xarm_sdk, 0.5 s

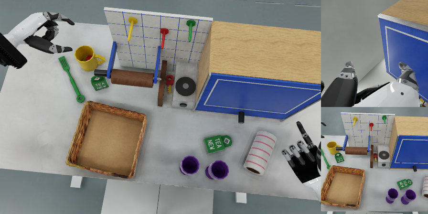R 348 -336 202, 57 44 69, 69 19 -70, 77, tips -3 119 209, 3 198 205, -19 118 166, -41 124 160, -62 131 156. L 535 288 194, 19 -87 -46, 92 0 39, 59, tips 12 106 204, 13 182 214, 27 115 170, 49 119 164, 70 124 158. Camera 176 0 757, 32 3 -95, 13 -99 1
right.set_servo_cartesian([348.1, -336.0, 201.7, -45.2, -11.3, -63.2])
right.set_gripper_position(718)
right.move_thumb(-2.9, 118.6, 209.3)
right.move_index(2.6, 198.3, 204.8)
right.move_middle(-19.5, 118.0, 166.2)
right.move_ring(-41.2, 123.5, 160.3)
right.move_little(-62.5, 131.1, 156.0)
left.set_servo_cartesian([535.0, 288.3, 194.0, 139.9, 53.2, 55.7])
left.set_gripper_position(521)
left.move_thumb(12.4, 106.2, 204.1)
left.move_index(12.7, 182.2, 214.1)
left.move_middle(26.9, 115.3, 169.8)
left.move_ring(48.7, 119.5, 163.8)
left.move_little(70.2, 124.4, 157.7)

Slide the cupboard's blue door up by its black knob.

right.set_servo_cartesian([347.4, -337.5, 194.6, -50.5, 7.4, -72.3])
right.set_gripper_position(679)
right.move_thumb(-2.9, 119.6, 209.0)
right.move_index(2.3, 197.3, 205.3)
left.set_servo_cartesian([519.4, 300.8, 179.8, 148.2, 33.1, 55.1])
left.set_gripper_position(409)
left.move_thumb(12.6, 109.4, 203.6)
left.move_index(13.2, 178.0, 215.0)
